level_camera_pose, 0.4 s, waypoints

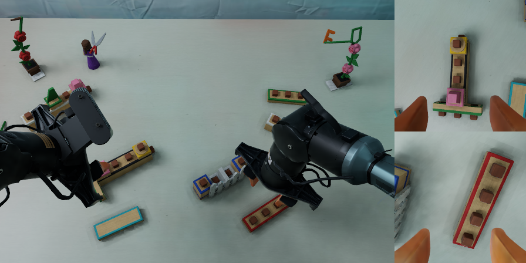R 151 611 213, 1 100 -2, 77 -2 -64, 52. L -160 505 234, 25 87 43, 55 24 -80, 53. Camera 706, 2 88 48, 100 -2 0
R538653303501600498577498436052 L460626309525587543555524420053

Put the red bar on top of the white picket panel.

R543658299500600500553500415053 L460626309525587543555523420054
